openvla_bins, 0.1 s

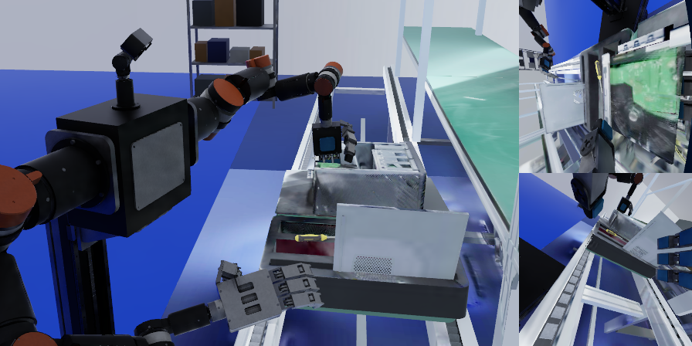R 4 262 1356, 0 31 95, -97 -25 8, 122, tips -101 -39 148, -152 -185 137, -123 -202 134, -93 -219 133. L 287 -22 2015, 3 66 -75, -41 70 59, 54, tips -101 60 138, -108 130 141, -80 143 138, -50 154 133. Base. Head 26 43. Camera 935, 0 -94 -34

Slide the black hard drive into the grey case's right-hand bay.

128 128 128 128 128 128 225 128 128 128 128 128 128 128 128 128 128 128 128 130 127 129 128 129 128 94 128 128 128 128 128 128 128 128 128 128 128 128 128 128 128 128 128
